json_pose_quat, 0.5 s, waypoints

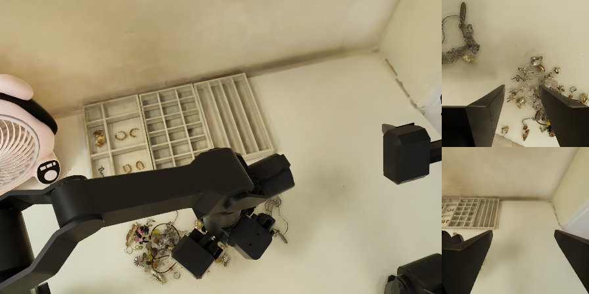R 191 -268 289, 76 15 -64, 20 -98 0, 86. L 132 4 41, 0 3 -100, -74 67 2, 46. Camera -60 16 721, 48 -4 -88, -8 -100 0
{"right": {"position": [0.191, -0.268, 0.289], "rotation": [0.043, -0.900, -0.090, -0.424], "gripper": 0.086}, "left": {"position": [0.132, 0.004, 0.041], "rotation": [0.005, -0.405, 0.914, 0.013], "gripper": 0.046}}

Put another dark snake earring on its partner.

{"left": {"position": [0.131, 0.006, 0.011], "rotation": [0.002, -0.405, 0.914, 0.011], "gripper": 0.048}}
